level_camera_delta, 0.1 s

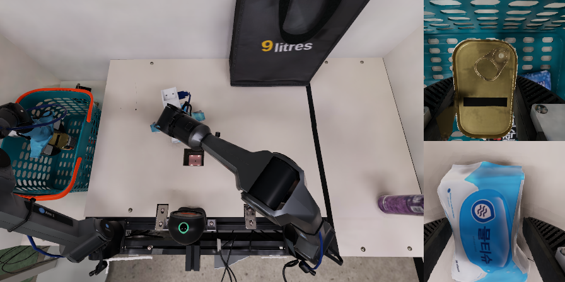R -115 653 264, -9 93 36, 97 0 26, 85. L -584 720 219, -18 98 1, 7 0 100, 53. Camera 827, -1 96 29, 100 1 0

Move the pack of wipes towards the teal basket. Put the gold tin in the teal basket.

R500500500500500500489 L501507497499499499489
